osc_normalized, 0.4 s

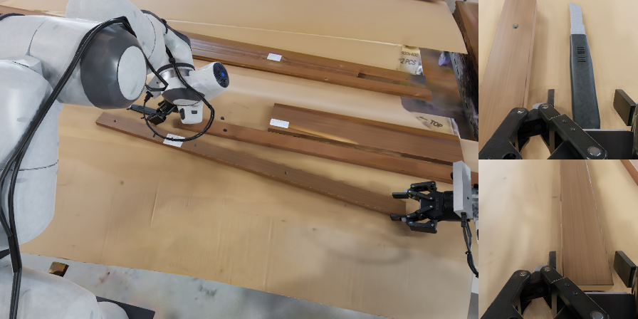R 463 -309 15, 11 81 -58, 99 -13 0, 66. L 651 456 11, 9 73 -67, 99 -12 0, 67. Camera 0 22 765, 57 12 -82, 22 -98 0

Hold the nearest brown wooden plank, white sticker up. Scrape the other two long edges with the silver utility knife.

[0.000, 0.001, 0.000, 0.000, -0.001, 0.001, -0.49, -0.002, -0.002, -0.001, 0.000, 0.000, 0.000, -0.51]
